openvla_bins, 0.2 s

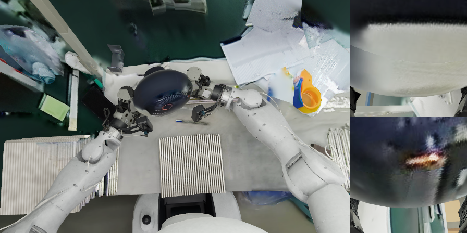R 35 -130 838, -93 -35 15, 4 -49 -87, 121. L -136 -72 827, 47 -82 33, 26 49 83, 121. Camera 904, 0 -17 -99

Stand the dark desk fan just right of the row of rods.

129 129 129 127 128 129 255 128 128 128 128 128 128 254
